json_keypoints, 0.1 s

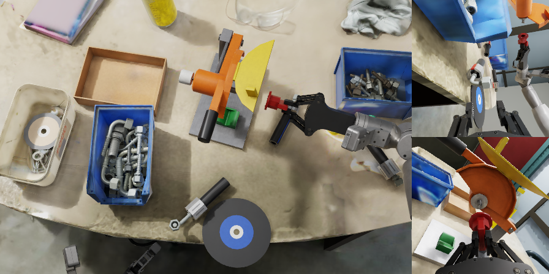R 518 -160 179, 31 95 0, 74 -24 63, 10. L 240 120 56, 74 -65 -17, 3 -22 97, 36. Camera 118 9 1100, 34 0 -94, 0 -100 0
{"right": {"points": [480.9, -273.7, 179.4, 507.2, -156.0, 170.0, 529.2, -163.2, 188.8]}, "left": {"points": [150.3, 197.4, 76.8, 240.4, 113.7, 83.5, 238.7, 126.0, 29.3]}}

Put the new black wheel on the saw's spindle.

{"right": {"points": [480.9, -273.7, 179.5, 510.8, -157.2, 173.3, 525.6, -162.0, 185.9]}, "left": {"points": [130.7, 150.6, 44.1, 218.6, 65.5, 58.4, 217.3, 73.1, 3.3]}}
